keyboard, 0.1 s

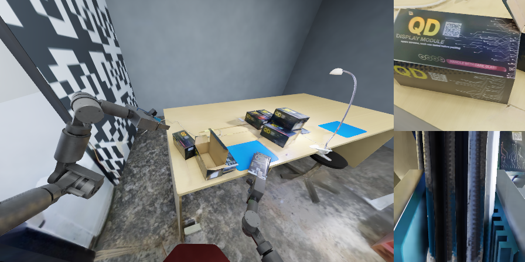R 375 587 403, 54 1 84, 1 -100 1, 19. L -180 290 501, 50 61 62, 71 12 -70, 74. Base. Camera 609, 0 56 83, 100 0 0

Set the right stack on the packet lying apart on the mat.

R> d2 w4 x19
